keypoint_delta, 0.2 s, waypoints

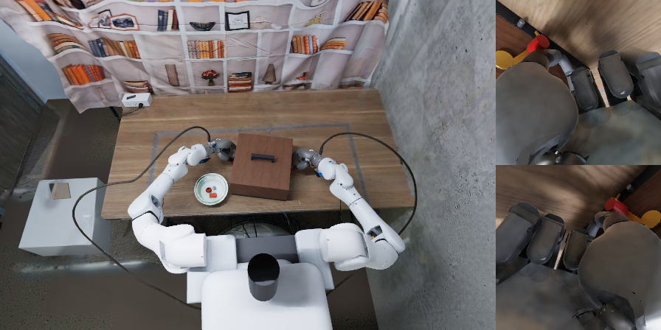R 202 1299 694, -39 91 -10, -14 -17 -98, 0, tips -40 -160 226, -41 -165 226, -14 -138 140, 5 -143 133, 20 -150 124. L -84 1298 737, 36 91 -21, 13 17 98, 0, tips -57 163 213, -58 169 213, -32 150 130, -9 154 129, 2 168 111. Camera 1332, -1 88 47, 100 1 0

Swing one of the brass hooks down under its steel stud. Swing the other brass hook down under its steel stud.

R499504493499501499499500499t500500500i500500500 L499506491499500500499500500m500500500l500500500
